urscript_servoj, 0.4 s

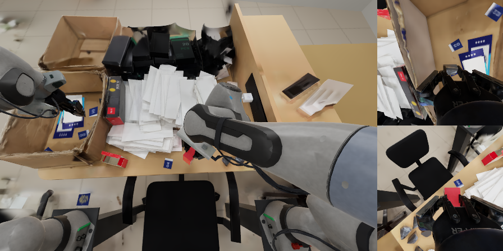R joints -66 -12 109 -137 52 124 47, 266 -53 141, -38 33 -87, 65 76 1, 33. L joints 22 4 -17 -137 -9 139 21, 489 469 137, -3 -12 -99, 16 98 -12, 39. Camera 124 -26 793, 40 -4 -92, -4 -100 3
servoj([-1.1434, -0.2119, 1.9043, -2.3966, 0.9100, 2.1705, 0.8163]) # right
rq_move(160) # right
servoj([0.3821, 0.0716, -0.3002, -2.3847, -0.1563, 2.4249, 0.3592]) # left
rq_move(143) # left

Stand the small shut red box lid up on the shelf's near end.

servoj([-1.0693, 0.1542, 1.7970, -2.5028, 0.5322, 2.3597, 0.9160]) # right
rq_move(255) # right
servoj([0.3779, -0.0311, -0.3104, -2.4113, -0.1959, 2.3557, 0.3967]) # left
rq_move(255) # left
